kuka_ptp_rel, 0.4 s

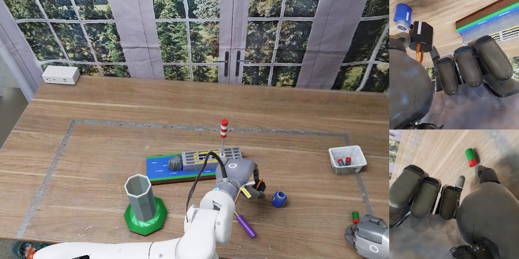R joints -117 -76 26 -87 -116 -5 -50, 376 -492 34, 79 -23 -57, -28 -96 0, 24, tips -56 -145 231, -54 -178 230, -27 -144 133, -6 -146 124, 10 -148 125. L joints 23 13 81 -117 47 74 -17, 450 -192 126, 8 -41 -91, 98 19 0, 34, tips -64 142 223, -63 187 224, -29 150 123, -9 152 120, 9 156 115. Camera 20 -27 878, 65 1 -76, 2 -100 0

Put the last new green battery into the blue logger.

R: PTP_REL {A1 23.61, A2 -1.55, A3 -22.64, A4 8.51, A5 -1.21, A6 -1.93, A7 -5.19}
R: GRIP(25.7)
L: GRIP(0.0)
